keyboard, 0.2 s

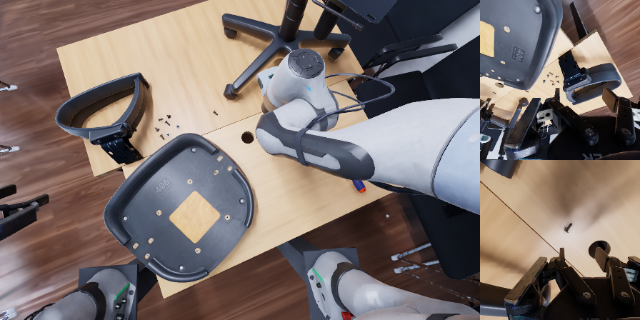R 112 656 272, -6 100 8, -34 5 -94, 53. L -434 424 3, 12 88 46, -96 -1 27, 71. Camera 742, 3 98 18, 100 -3 0

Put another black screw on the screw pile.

R> d25 f1 s3 k1 e1 x1 L> x1
